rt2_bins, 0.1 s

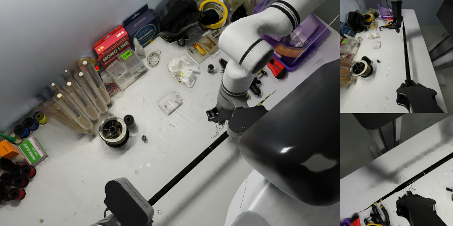R 201 -79 85, -8 4 -100, 48 87 0, 0. L 163 218 103, 0 -42 -91, -100 0 0, 15. Camera 115 181 850, 24 -21 -95, -66 -75 0

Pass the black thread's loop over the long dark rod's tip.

0 127 132 129 128 128 128 255 128 128 128 128 128 128 255
